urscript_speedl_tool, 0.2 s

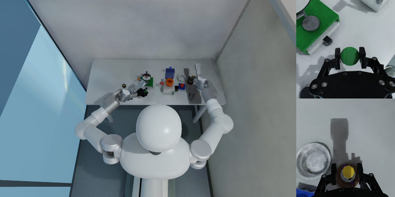R 389 1228 859, -3 67 74, 100 0 4, 35. L -22 1222 707, 59 62 51, 66 -1 -75, 30. Camera 1303, 0 89 47, 100 0 0

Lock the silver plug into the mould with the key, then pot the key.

speedl(in_tool([0.002, 0.002, 0.001, 0.00, 0.00, 0.00]), a=5) # right
rq_move(124) # right
speedl(in_tool([0.147, 0.038, 0.017, 0.00, 0.00, 0.00]), a=5) # left
rq_move(186) # left
